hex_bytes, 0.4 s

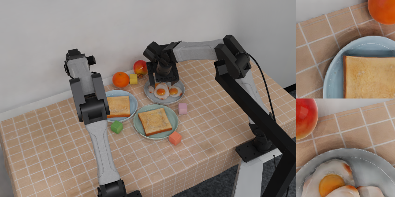R 67 1011 1062, -6 86 52, 98 -5 18, 74. L -205 980 932, 23 90 37, 96 -28 8, 0. Camera 1056, 0 72 70, 100 0 0

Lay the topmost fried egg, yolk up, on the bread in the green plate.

8007FA7FE800800800000800800800800800800FEF
